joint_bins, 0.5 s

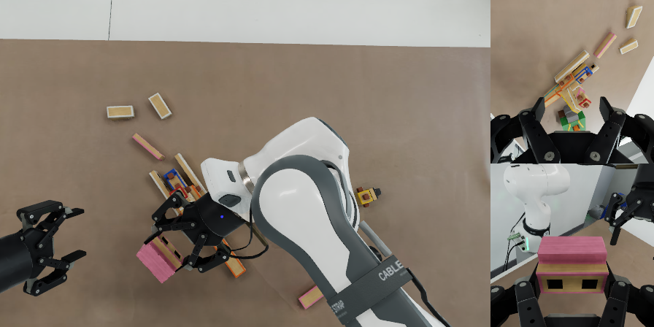R joints 45 13 -14 -101 73 95 -128, 378 130 303, -55 76 -35, 74 63 22, 64. L joints -16 -41 6 -149 -22 127 -81, 412 292 261, 28 -39 -88, 94 -4 33, 79. Camera 452 1 864, 15 -2 -99, 0 -100 2

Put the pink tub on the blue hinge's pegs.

114 156 130 150 149 105 136 68 128 128 128 128 128 128 128 232
